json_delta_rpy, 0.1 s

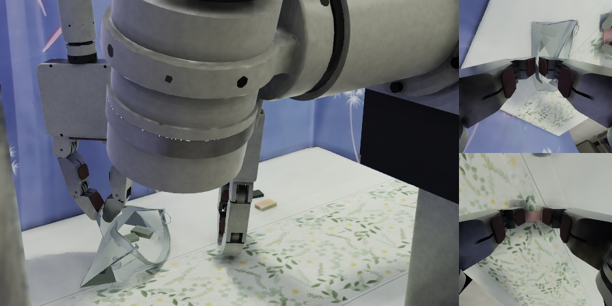R 455 53 12, 5 10 -99, 86 -51 0, 35. L 575 241 77, -3 -3 -100, -79 -62 4, 18. Camera -342 628 582, 75 -55 -37, -59 -81 0

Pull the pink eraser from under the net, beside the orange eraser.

{"right": {"position": {"x": -0.2, "y": 0.0, "z": 3.0}}}
